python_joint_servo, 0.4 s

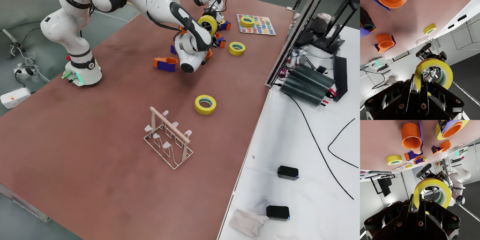R joints 1 39 23 -106 98 111 49, 561 -46 244, -3 100 0, -96 -3 27, 21. L joints -29 30 -4 -120 -119 106 0, 471 -3 235, 4 -100 0, 90 3 43, 22. Camera 851 -1134 873, -22 55 -80, 89 45 6
right.servo_j([0.016, 0.682, 0.406, -1.852, 1.707, 1.942, 0.854])
right.gripper.move(0.021)
left.servo_j([-0.511, 0.520, -0.064, -2.097, -2.072, 1.852, -0.002])
left.gripper.move(0.022)

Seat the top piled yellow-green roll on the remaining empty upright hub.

right.servo_j([0.018, 0.685, 0.406, -1.849, 1.706, 1.944, 0.849])
right.gripper.move(0.000)
left.servo_j([-0.521, 0.539, -0.059, -2.070, -2.065, 1.858, -0.024])
left.gripper.move(0.000)
